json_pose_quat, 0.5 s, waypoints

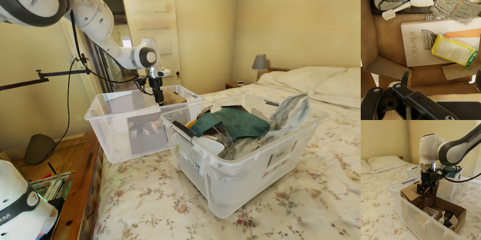R 505 432 130, 2 1 -100, -8 100 1, 89. Camera 394 -385 431, 24 86 -45, 95 -31 -8
{"arm": {"position": [0.505, 0.432, 0.130], "rotation": [0.010, -0.038, 0.999, 0.003], "gripper": 0.089}}

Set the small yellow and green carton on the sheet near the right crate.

{"arm": {"position": [0.470, 0.438, 0.124], "rotation": [0.026, -0.212, 0.977, -0.003], "gripper": 0.065}}
